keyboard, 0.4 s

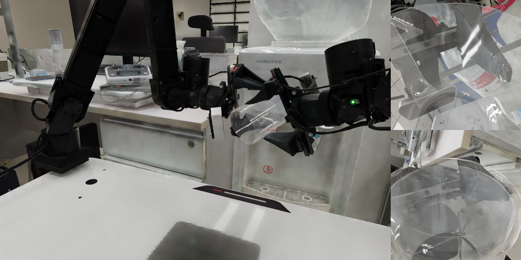R 123 148 491, -61 34 71, 45 89 -4, 75. L 150 129 520, 87 3 -49, 18 91 38, 87. Camera 230, 0 33 94, 100 0 0

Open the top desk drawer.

R> d1 f1 x41 L> a33 r1 w21 q1
